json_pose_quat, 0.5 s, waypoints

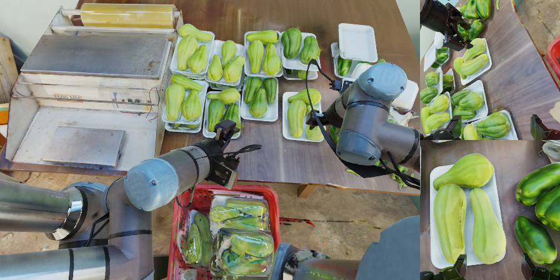R 464 -302 86, 20 -4 -98, -17 -99 0, 73. L 341 -5 188, 59 -42 -69, -65 25 -72, 87. Camera 74 2 752, 44 8 -89, 9 -100 -5
{"right": {"position": [0.464, -0.302, 0.086], "rotation": [0.009, 0.991, -0.085, 0.102], "gripper": 0.073}, "left": {"position": [0.341, -0.005, 0.188], "rotation": [0.152, -0.489, 0.777, -0.367], "gripper": 0.087}}

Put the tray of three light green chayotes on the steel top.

{"right": {"position": [0.473, -0.302, 0.066]}, "left": {"position": [0.333, -0.010, 0.184], "rotation": [0.145, -0.491, 0.773, -0.376]}}
